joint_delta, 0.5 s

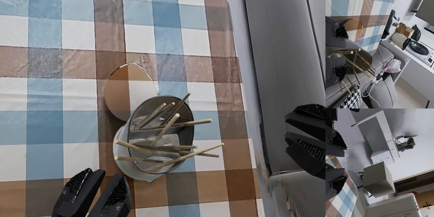R joints 8 -47 24 -101 -49 -4 40, 377 -100 320, 41 90 -11, 84 -42 -33, 22. L joints 28 22 -14 -96 42 -5 -22, 338 122 181, 80 -53 -27, -31 -76 57, 18. Camera 297 206 709, 25 -31 -92, -8 -95 30

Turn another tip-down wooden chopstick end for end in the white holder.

R512490487485473506496501 L495499498504500501501501
